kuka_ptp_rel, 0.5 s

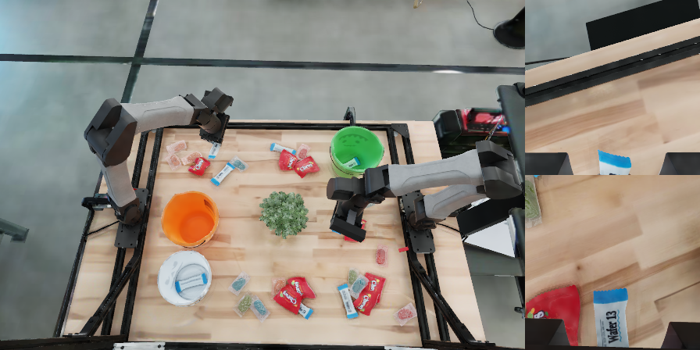R joints -5 81 47 -45 -14 -70, 13 -212 63, -23 21 -95, 38 92 11, 26. L joints 47 106 71 -36 -7 -27, 265 203 55, 32 -14 -94, -29 -95 4, 22. Camera -305 24 1045, 41 1 -91, 2 -100 -1

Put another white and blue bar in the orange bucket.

R: PTP_REL {A1 -0.20, A2 0.10, A3 0.03, A4 -0.07, A5 -0.06, A6 0.03}
R: GRIP(21.8)
L: PTP_REL {A1 -0.04, A2 0.00, A3 0.23, A4 -0.03, A5 -0.12, A6 0.09}
L: GRIP(17.3)
